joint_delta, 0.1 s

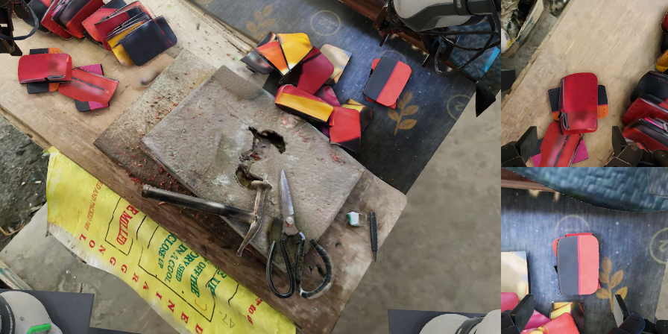R joints -2 17 10 -124 -5 140 40, 554 -302 124, -1 -1 -100, -48 -88 1, 88. L joints 4 14 2 -128 -2 143 -86, 542 446 124, 0 0 -100, 100 5 0, 85. Camera -1 1 876, 37 -2 -93, 5 -100 4

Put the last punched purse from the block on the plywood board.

done
